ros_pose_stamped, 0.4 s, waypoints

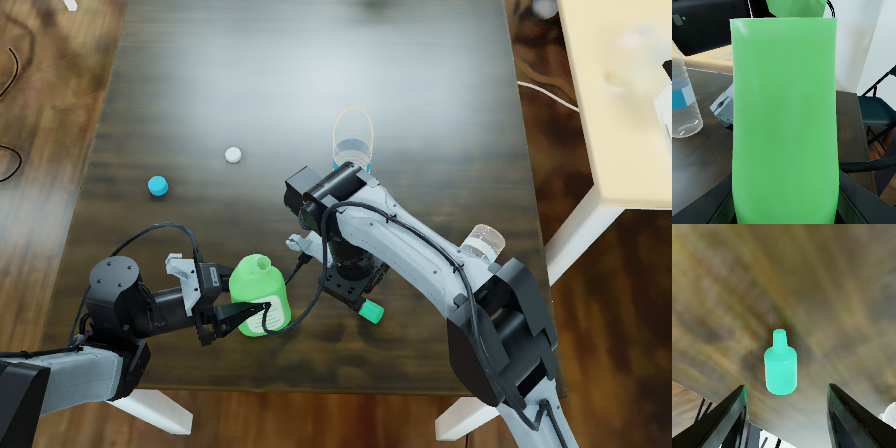R 304 -38 63, -13 -18 -98, 83 -55 -1, 51. L 276 115 135, 31 -94 -13, -95 -32 4, 41. Camera 2 1 883, 45 1 -89, 3 -100 1
right_pose: {position: {x: 0.3042, y: -0.0378, z: 0.0627}, orientation: {x: 0.875, y: 0.471, z: -0.097, w: 0.048}}
right_gripper: {position: 0.0513}
left_pose: {position: {x: 0.2758, y: 0.1146, z: 0.1350}, orientation: {x: 0.618, y: -0.425, z: 0.528, w: 0.397}}
left_gripper: {position: 0.0406}

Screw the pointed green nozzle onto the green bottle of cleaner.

right_pose: {position: {x: 0.2954, y: -0.0469, z: 0.0134}, orientation: {x: 0.873, y: 0.474, z: -0.104, w: 0.051}}
right_gripper: {position: 0.0517}
left_gripper: {position: 0.0301}
